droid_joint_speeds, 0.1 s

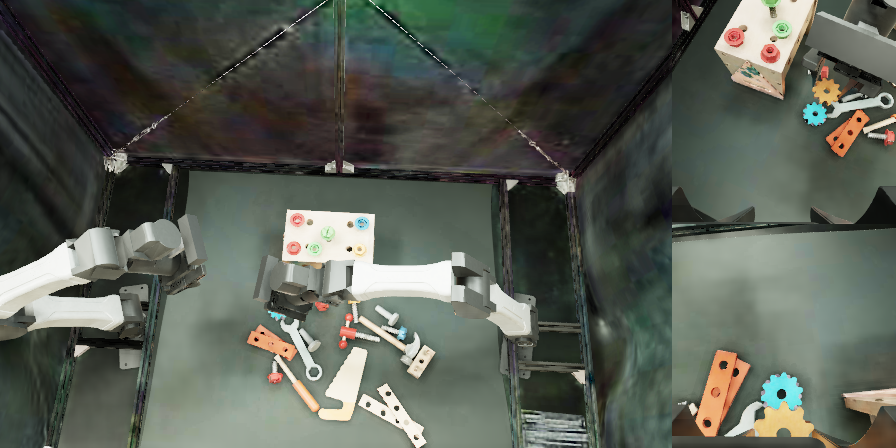R joints 6 126 110 -38 2 3, 43 77 87, 8 59 -81, 99 -14 -1, 48. L joints 10 55 71 -70 0 0, 65 274 224, 19 -55 -81, -94 -34 0, 48. Camera -274 -38 1347, 38 1 -93, 2 -100 0

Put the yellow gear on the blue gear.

[-0.01, 0.36, 0.43, -0.05, -0.01, -0.01, 0.94, 0.00, 0.00, 0.00, 0.00, 0.00, 0.00, 0.34]
